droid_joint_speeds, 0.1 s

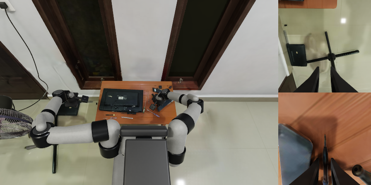R joints -59 32 -85 -73 -31 -8 -52, 455 -149 12, 7 -5 -100, 60 80 0, 18. L joints -66 94 -73 -100 0 -5 -65, 322 463 223, 1 0 -100, -100 0 -1, 17. Camera -192 20 1191, 54 0 -84, 1 -100 1

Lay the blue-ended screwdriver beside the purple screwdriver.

[0.01, 0.00, 0.02, 0.00, 0.01, 0.01, 0.00, 0.86, 0.00, 0.00, 0.00, 0.00, 0.00, 0.00, 0.00, 0.80]
